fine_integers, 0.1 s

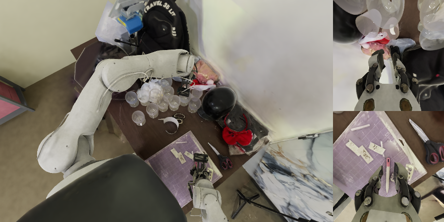R 330 -126 72, 38 33 -86, 66 -75 0, 29. L 626 275 171, 31 -1 -95, -49 85 -17, 21. Camera 206 0 997, 22 24 -95, 74 -67 0
33021,-12619,7161,-26822,-10182,-7269,2901,62621,27517,17057,-7645,27307,-1390,2136

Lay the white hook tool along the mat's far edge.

32750,-12437,5821,-26812,-10199,-7258,2883,62634,27504,17083,-7663,27300,-1378,2194
